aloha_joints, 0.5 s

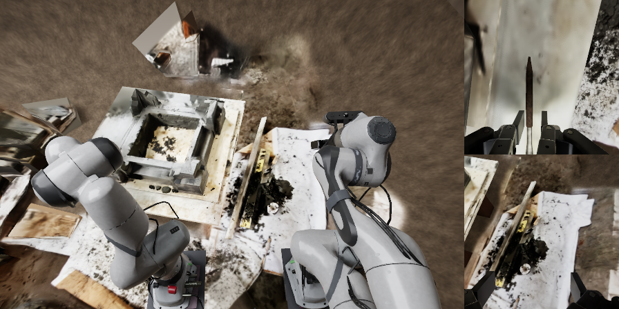R joints -4 -63 -6 -161 -1 126 -9, 351 -329 395, 47 1 -88, 0 -100 0, 88. L joints 37 27 10 -128 -10 155 146, 365 683 15, 0 0 -100, -100 4 0, 24. Camera -176 17 1192, 54 1 -84, -2 -100 -2
[0.649, 0.472, 0.173, -2.236, -0.178, 2.706, 2.555, 0.27, -0.071, -1.094, -0.105, -2.813, -0.024, 2.202, -0.150, 1.00]

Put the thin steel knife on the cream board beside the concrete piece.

[0.651, 0.481, 0.170, -2.236, -0.186, 2.712, 2.566, 0.25, -0.071, -1.094, -0.105, -2.813, -0.024, 2.202, -0.150, 1.00]
